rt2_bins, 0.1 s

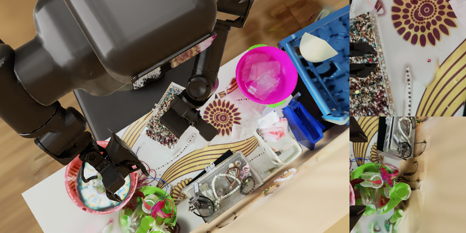R 244 -214 184, 78 15 -60, 17 -99 -3, 105. L 115 47 23, -1 1 -100, 26 -97 -1, 17. Camera 241 -74 1244, -12 8 -99, 55 84 0

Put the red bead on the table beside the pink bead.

0 128 128 128 128 128 128 0 128 127 128 127 128 128 255
